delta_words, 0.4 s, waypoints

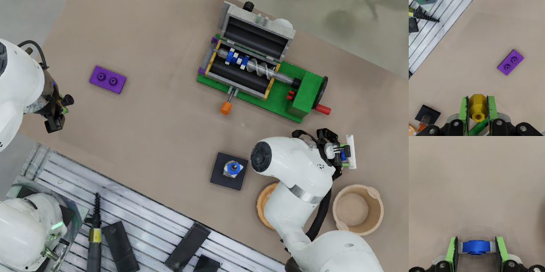R 370 1299 96, 74 67 5, 8 0 -100, 43. L -294 981 174, 0 100 0, -31 0 95, 23. Camera 1325, 0 99 11, 100 0 0

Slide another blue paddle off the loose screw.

R right 1 down 8 away 1 tipaway 0 close 41 L right 0 tipaway 0 close 23
